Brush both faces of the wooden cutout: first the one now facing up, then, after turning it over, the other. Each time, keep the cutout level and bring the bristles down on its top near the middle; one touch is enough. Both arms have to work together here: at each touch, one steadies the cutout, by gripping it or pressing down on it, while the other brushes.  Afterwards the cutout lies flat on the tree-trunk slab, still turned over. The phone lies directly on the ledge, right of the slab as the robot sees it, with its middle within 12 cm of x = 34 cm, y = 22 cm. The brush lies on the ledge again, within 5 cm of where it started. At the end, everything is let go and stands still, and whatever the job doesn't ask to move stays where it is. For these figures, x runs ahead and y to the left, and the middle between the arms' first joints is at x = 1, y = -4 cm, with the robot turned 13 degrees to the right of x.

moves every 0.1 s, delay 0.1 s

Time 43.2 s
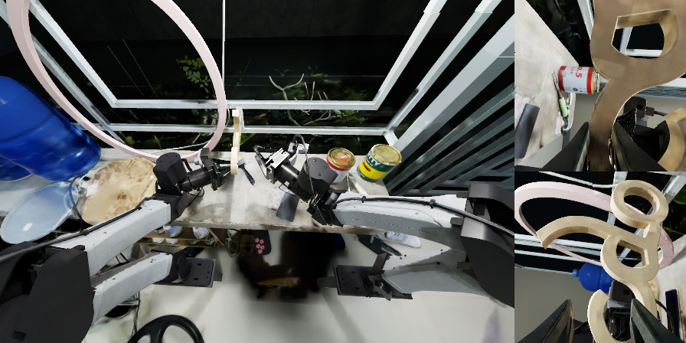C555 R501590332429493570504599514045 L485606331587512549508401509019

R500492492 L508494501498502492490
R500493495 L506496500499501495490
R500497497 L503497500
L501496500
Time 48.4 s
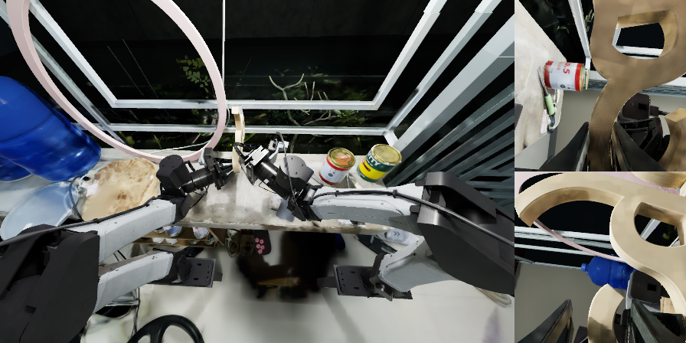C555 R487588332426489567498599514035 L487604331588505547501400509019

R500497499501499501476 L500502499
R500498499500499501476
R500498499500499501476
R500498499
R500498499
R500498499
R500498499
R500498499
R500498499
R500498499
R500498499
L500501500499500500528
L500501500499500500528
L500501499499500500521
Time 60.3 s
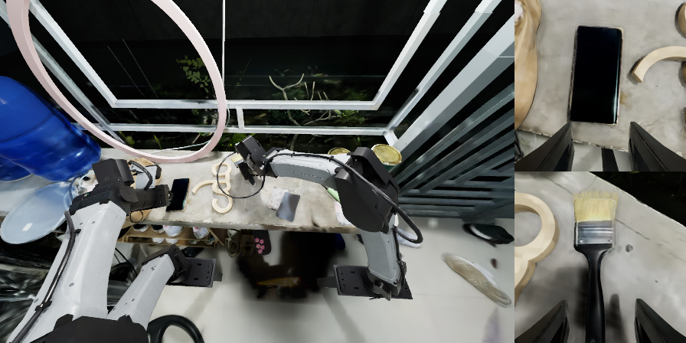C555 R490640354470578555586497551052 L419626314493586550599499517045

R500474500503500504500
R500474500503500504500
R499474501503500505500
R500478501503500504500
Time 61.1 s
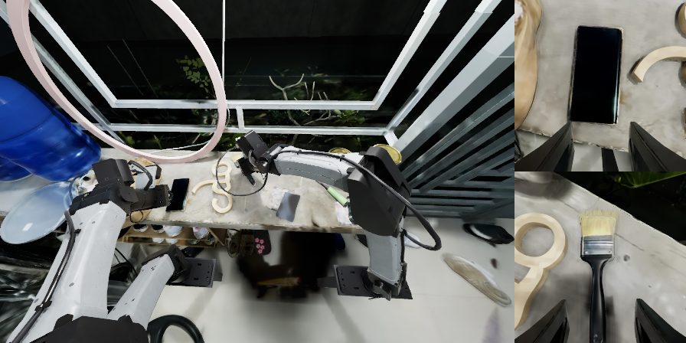C555 R490633354466575557586499552052 L419626314493586550599499517045

R500502500
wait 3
R496515502 L514503500500497500500
R492529505 L529506499500495500500
R492538504 L531505498500492500500
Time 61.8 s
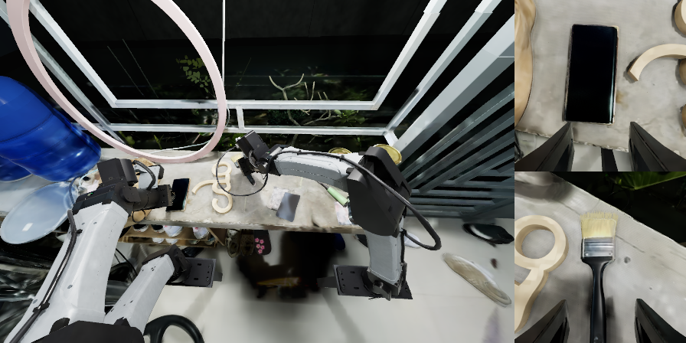C555 R489632355464573559586500552052 L423627314494587549599499514045

R496547500496500496500 L528504498501487501500
R499546498495500495500 L528505498501485501500
R499537498497500497500 L524506497501484501500
R499531498497500497500 L523505498502482501500
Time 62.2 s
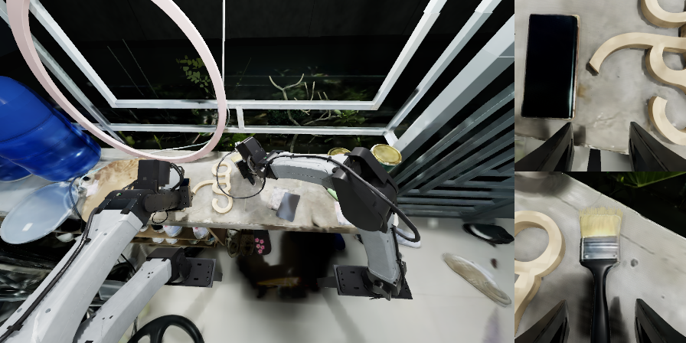C555 R487640356464573559586500552052 L437630314493587549599500514045

R500531497497500497500 L523506499502482501500
R500531497497500497500 L521506499502483501500
R501528496497500497500 L509502500503484500500
R501527496497500497500 L507499502503486500500
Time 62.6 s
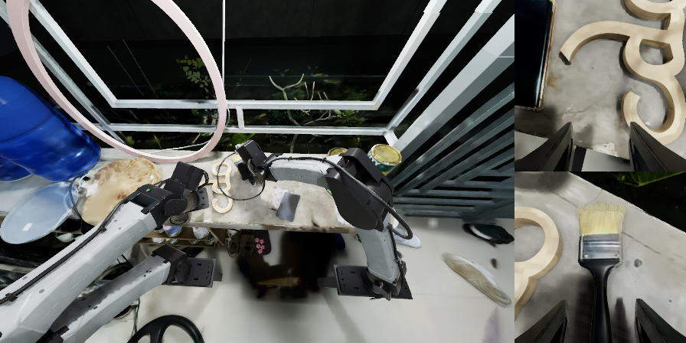C555 R487643357464572559586500552052 L448633313488588547597501522045

R501526496497500497500 L508498502503489501500
R501526496497500497500 L511497503503491501500
R501526496497500497500 L510494505504492500500
R501525496497500497500 L508491506505492500500
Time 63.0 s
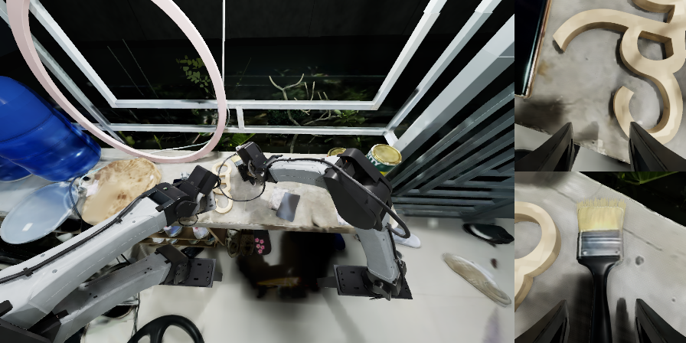C555 R487645357464572559586501552052 L452636312484588545596503529045

R501524497497500497500 L508489507505494499500
R501524497497500497500 L508489508505494499500
R501524496497500497500 L508489507504495500500
R501524496497500497500 L509490507504496500500
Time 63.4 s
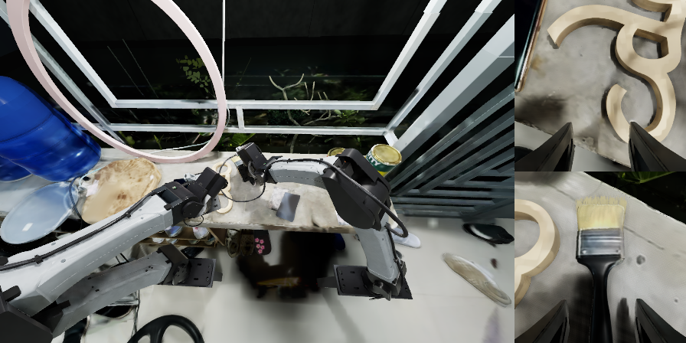C555 R487646357464572559586501552052 L455636311482588545594502533045

R501524496496500496500 L506490507504496500500
R501523496497500496500 L503489508504497499500
R500521496497500497500 L502488508504497499500
R500519497497500497500 L502488508504498500500
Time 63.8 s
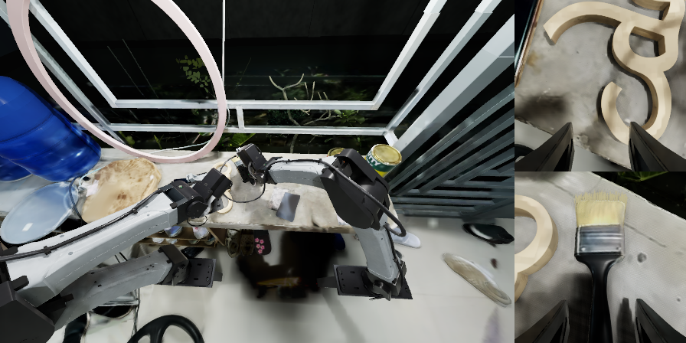C555 R487647357464572559586500552052 L456637311481588544594503535045

R501519497497500497500 L502489508504498500500
R501516498498500498500 L501489507503499500500
R500508499 L501491505
L500495503
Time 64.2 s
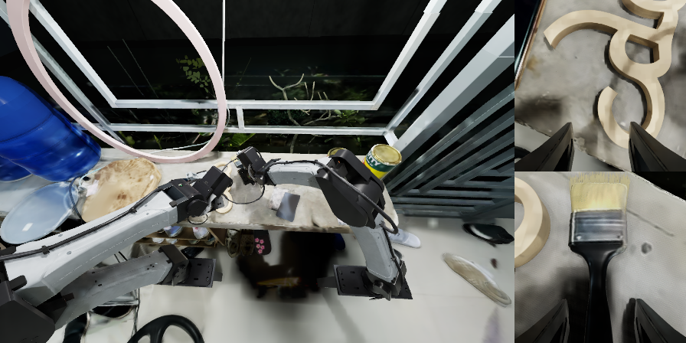C555 R488652356466575557586500552052 L457635313481587546593501536045

L499498502
hold
hold
R500500500500500500460
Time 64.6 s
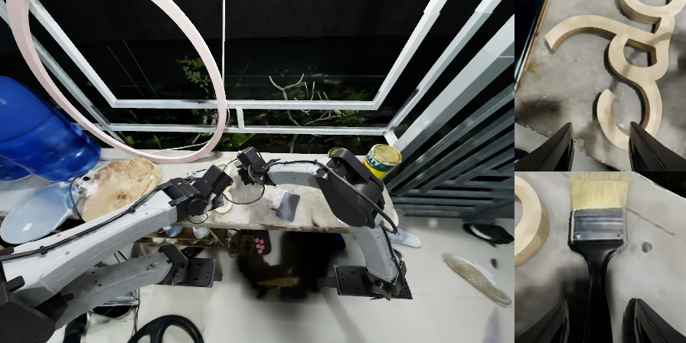C555 R488652356466575557586499552052 L457634313481586547593501536045

R500500500500500500460
R500500500500500500470
R500500500500500500482
R500500500500500500483
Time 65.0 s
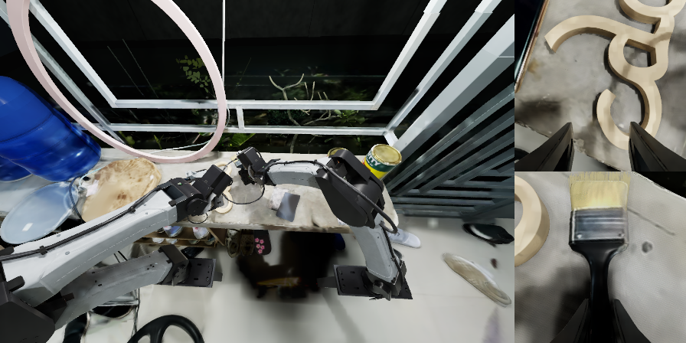C555 R488652356466575557586500552018 L457634313481586547593501536045

R500500500500500500483
R500485499499499499490
R500470498498497498490
R499459498498496498490
R495451495499490498490
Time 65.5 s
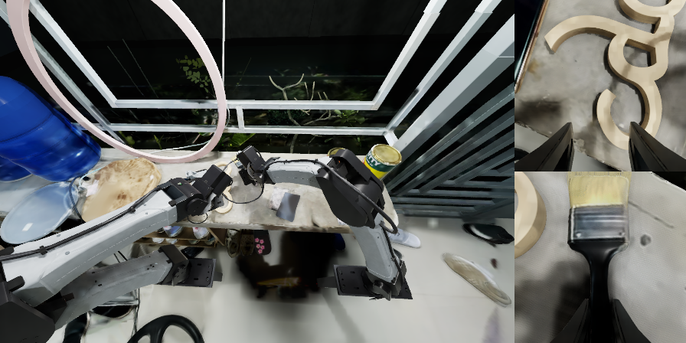C555 R489652355469579554585498552018 L457634313481586547593501536045

R493445491499485498490
R490442487499481498490
R488440485499479498490
R488439484499478499490
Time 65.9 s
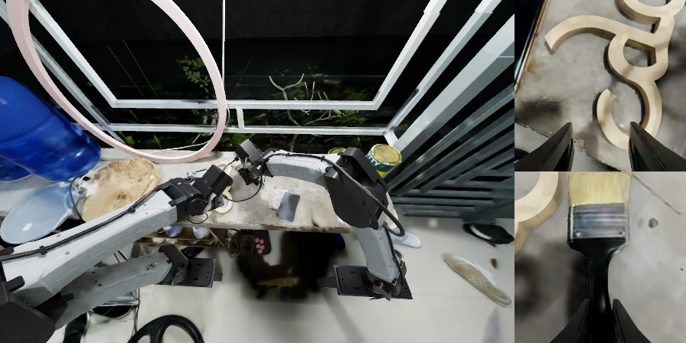C555 R491647349473587541578495562018 L457634313481586547593501536045

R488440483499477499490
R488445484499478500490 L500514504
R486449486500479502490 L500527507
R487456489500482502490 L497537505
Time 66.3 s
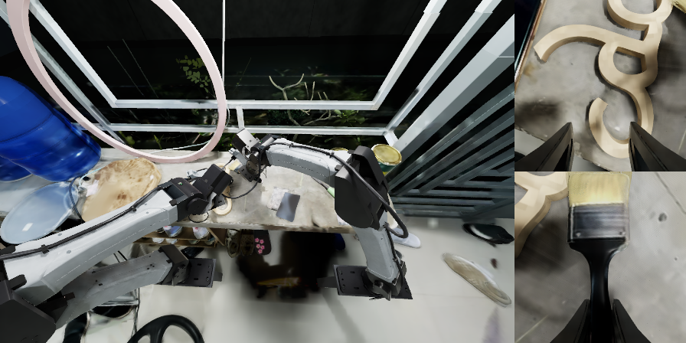C555 R492639344475592529566494575018 L458634316482585549593498536045

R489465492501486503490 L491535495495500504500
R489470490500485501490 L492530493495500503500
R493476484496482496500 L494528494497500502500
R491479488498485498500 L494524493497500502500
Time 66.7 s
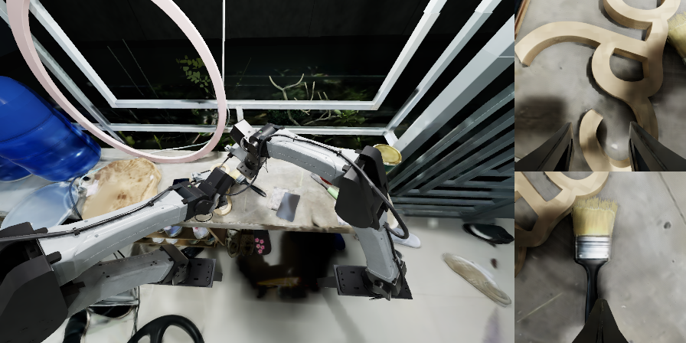C555 R491631341474594523556495583000 L458642318482585550593499536045

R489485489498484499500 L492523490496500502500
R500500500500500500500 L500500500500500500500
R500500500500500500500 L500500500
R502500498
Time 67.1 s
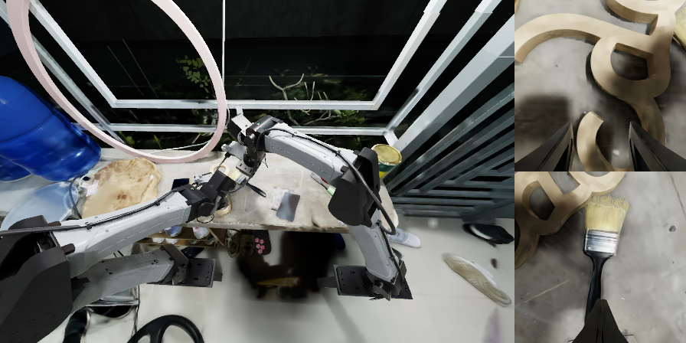C555 R490628340474595519548496588000 L458644318482585550593499536045

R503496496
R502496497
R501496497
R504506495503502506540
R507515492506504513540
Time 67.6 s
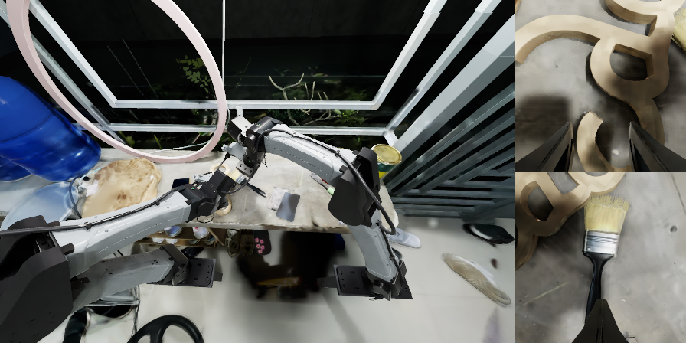C555 R490630340473594519548496587009 L458644318482585550593499536045

R513518487507505516535
R513508485508505519513
R511504487508505521506
R512507487507506521500
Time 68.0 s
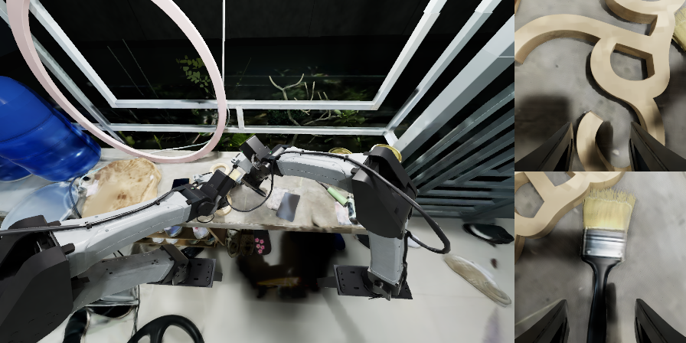C555 R492641338459586531552495585052 L458644318482585549593499536045

R510503489503504514500
R508504490500503509500
R502499496501502509500
R500494498502502507500
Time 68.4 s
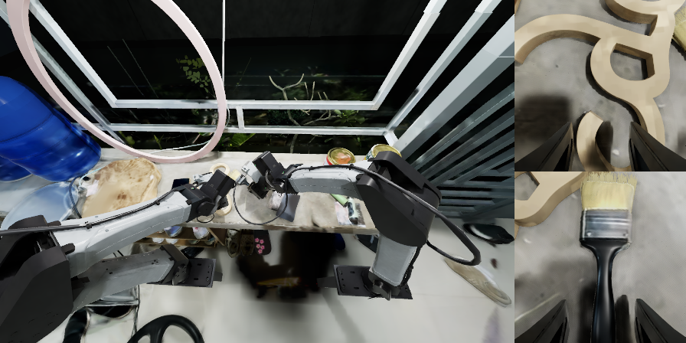C555 R495648335450579536556498583052 L458644318482585549593499536045

R501495498501501505500
R500496500501500504500
R500498500501500504500
R500498500
